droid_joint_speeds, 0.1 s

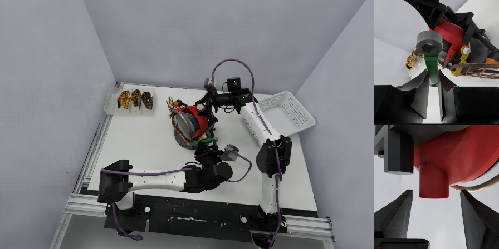R joints 22 124 118 -34 -55 -36, 454 18 234, 9 92 -37, -100 10 -2, 70. L joints -77 92 65 0 -75 19, 246 -1 254, 99 0 -12, -8 -70 -71, 15. Camera -130 46 985, 53 3 -84, 9 -100 2

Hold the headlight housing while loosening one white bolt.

[0.00, 0.00, 0.00, 0.00, 0.00, 0.00, 0.68, 0.00, 0.00, 0.00, 0.00, 0.00, 0.00, 1.00]
